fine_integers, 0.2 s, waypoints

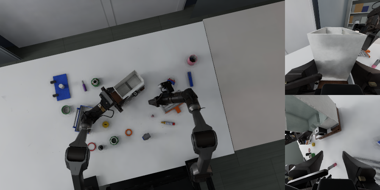R 404 -162 73, 15 72 -68, 20 -70 -69, 59. L 483 -4 97, 45 -88 -15, -89 -46 1, 76. Camera 237 -64 1499, 15 -3 -99, -22 -98 0
40405,-16198,7338,-23310,-1654,-2811,5914,48330,-397,9662,16897,-10229,14424,7618

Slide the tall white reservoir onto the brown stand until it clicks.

40400,-16210,7329,-23316,-1664,-2815,5970,47593,764,9565,16855,-10322,14368,7278
